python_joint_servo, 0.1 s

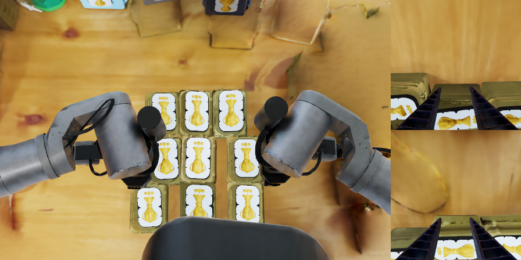R joints -43 -39 54 -104 -50 86 58, 299 -114 32, 0 0 -100, -100 -8 0, 51. L joints -39 42 -54 -111 49 88 -71, 274 124 31, -1 0 -100, 100 9 -1, 51. Camera 136 10 1130, 19 2 -98, 9 -100 0
right.servo_j([-0.758, -0.681, 0.936, -1.809, -0.873, 1.505, 1.015])
right.gripper.move(0.051)
left.servo_j([-0.676, 0.741, -0.935, -1.934, 0.849, 1.536, -1.236])
left.gripper.move(0.051)

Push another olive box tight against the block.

right.servo_j([-0.783, -0.624, 0.953, -1.789, -0.855, 1.527, 1.048])
right.gripper.move(0.050)
left.servo_j([-0.659, 0.777, -0.928, -1.949, 0.856, 1.522, -1.221])
left.gripper.move(0.050)
